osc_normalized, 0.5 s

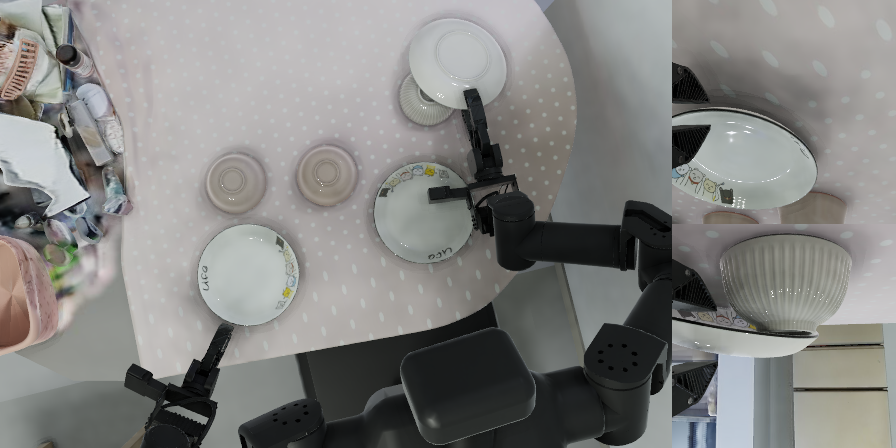R 526 -205 74, 99 0 -12, 12 0 99, 43. L 165 369 61, 55 -36 -75, 62 -42 66, 20. Camera 280 118 1540, 4 -1 -100, -21 -98 0

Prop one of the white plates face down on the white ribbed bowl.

[0.002, 0.000, -0.001, 0.000, 0.000, 0.000, 0.18, 0.000, 0.000, 0.000, 0.000, 0.000, 0.000, 0.65]
